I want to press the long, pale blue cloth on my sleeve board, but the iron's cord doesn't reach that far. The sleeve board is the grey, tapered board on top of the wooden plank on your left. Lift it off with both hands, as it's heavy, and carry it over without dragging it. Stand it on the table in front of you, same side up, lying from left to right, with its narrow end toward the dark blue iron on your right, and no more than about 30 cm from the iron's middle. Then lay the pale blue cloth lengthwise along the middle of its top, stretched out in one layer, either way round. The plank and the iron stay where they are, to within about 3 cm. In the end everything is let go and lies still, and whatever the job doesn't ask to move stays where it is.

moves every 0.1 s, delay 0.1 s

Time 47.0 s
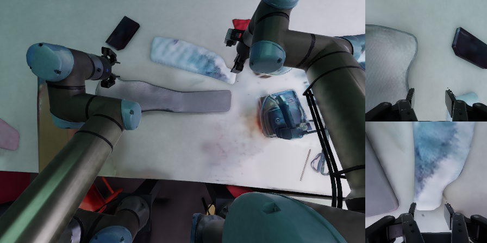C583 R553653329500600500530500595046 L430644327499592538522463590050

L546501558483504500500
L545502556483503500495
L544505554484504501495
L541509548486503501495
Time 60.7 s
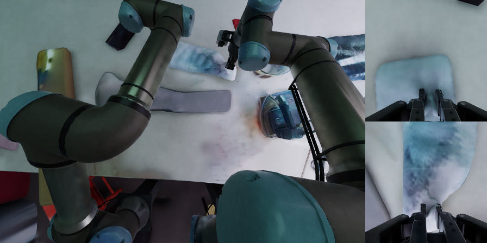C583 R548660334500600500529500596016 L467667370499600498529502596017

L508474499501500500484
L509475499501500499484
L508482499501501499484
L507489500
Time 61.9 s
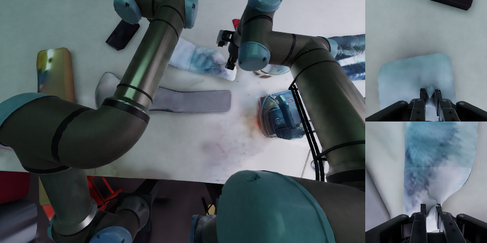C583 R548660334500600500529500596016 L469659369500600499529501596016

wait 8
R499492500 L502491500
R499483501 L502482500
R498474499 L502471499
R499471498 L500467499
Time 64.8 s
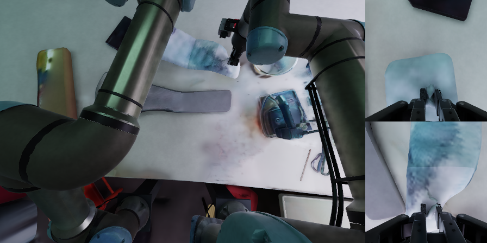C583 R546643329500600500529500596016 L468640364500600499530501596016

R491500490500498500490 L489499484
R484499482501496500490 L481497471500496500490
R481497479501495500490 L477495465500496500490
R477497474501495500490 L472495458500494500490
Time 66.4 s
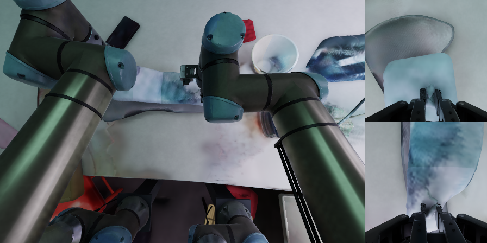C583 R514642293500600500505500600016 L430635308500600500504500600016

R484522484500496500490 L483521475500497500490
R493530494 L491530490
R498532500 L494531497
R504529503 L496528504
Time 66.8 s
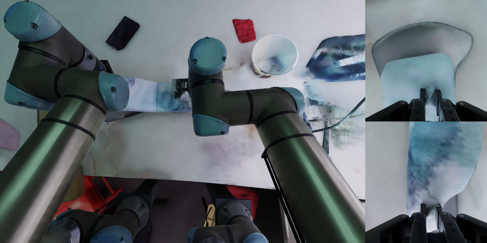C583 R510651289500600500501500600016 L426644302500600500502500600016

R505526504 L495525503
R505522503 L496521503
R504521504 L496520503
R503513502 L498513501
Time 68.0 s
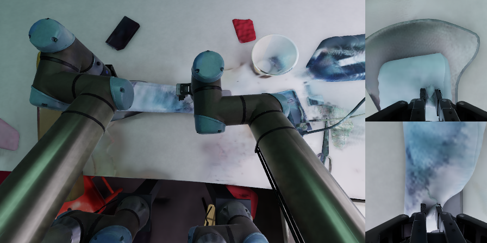C583 R512661290500600500501500600016 L424653304500600500502500600016

hold
hold
hold
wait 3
R500500500500500500529 L499500500500500500530
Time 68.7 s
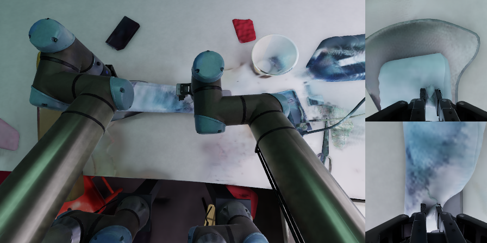C583 R512661290500600500501500600016 L424653304500600500502500600016

R500500500500500500529 L499500500500500500530
R500500500500500500529 L500500500500500500530
R499500500500500500520 L500500500500500500519
R499500500500500500508 L500500500500500500507
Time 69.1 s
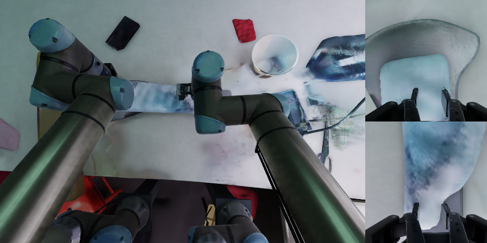C583 R513661290500600500501500600045 L423653304500600500502500600046

hold
hold
hold
hold
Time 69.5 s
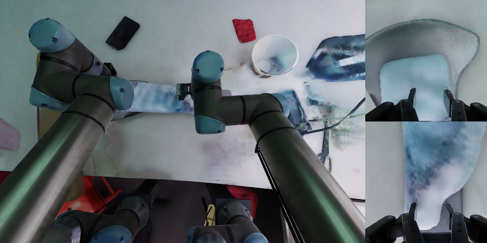C583 R513661290500600500501500600045 L423653304500600500502500600046

hold
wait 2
R500490501 L500491500
R500479500 L500482500
R502466500 L499469500
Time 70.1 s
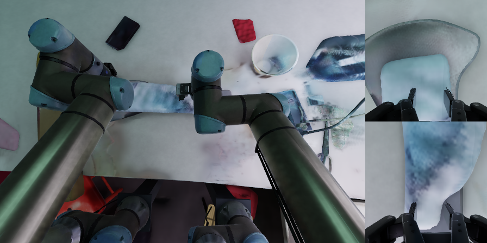C583 R512658290500600500501500600045 L423650304500600499502501600046

R503461499 L498465500
R512455496 L490459496
R520452493 L482457493
R528449490 L474454489
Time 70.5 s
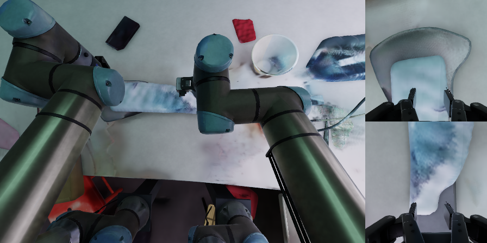C583 R516643288500600500501500600045 L421637302500600499502501600046

R530448490 L471454487
R530450490 L471456486
R528453491 L472459487
R522464493 L479468491
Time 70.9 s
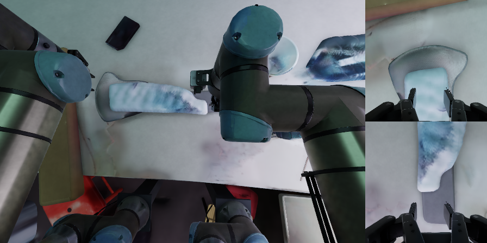C583 R526626285500600500501500600045 L411621297500600499502501600046

R517472494 L484476493
R509486497 L492488497
R504493499 L496494499
hold
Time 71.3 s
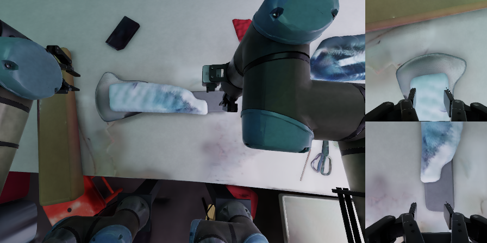C583 R530619283500600500501500600045 L407616296500600499502501600046

hold
hold
hold
hold
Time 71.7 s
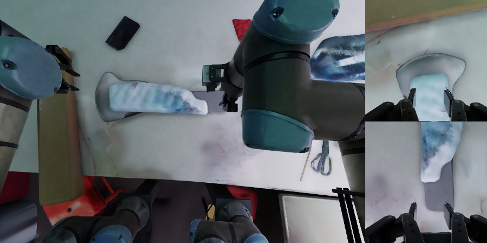C583 R530619283500600500501500600045 L406615296500600500502500600046

hold
hold
hold
hold
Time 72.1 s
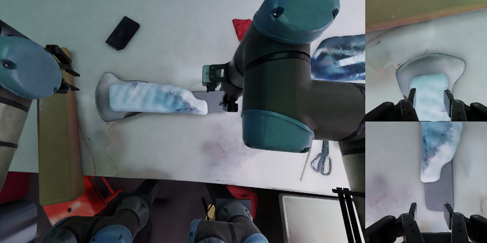C583 R530619284500600500501500600045 L406615296500600500502500600046

hold
hold
hold
hold
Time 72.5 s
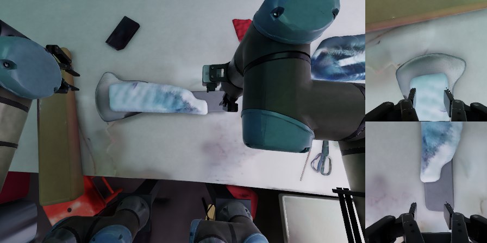C583 R530619284500600500501500600045 L406615296500600500502500600046

done
